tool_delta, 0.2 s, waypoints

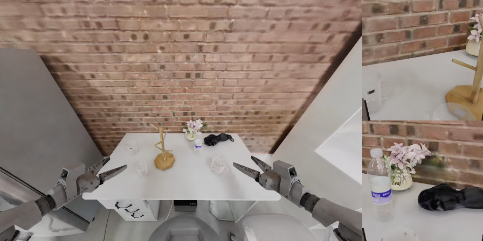R 352 502 355, -29 37 88, 95 0 32, 119. L -358 501 345, 34 37 86, 93 0 -36, 119. Base. Camera 721, 0 54 84, 100 0 0

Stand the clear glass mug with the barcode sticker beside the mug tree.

R499501501500500500499 L500499501501500500500 B519495500
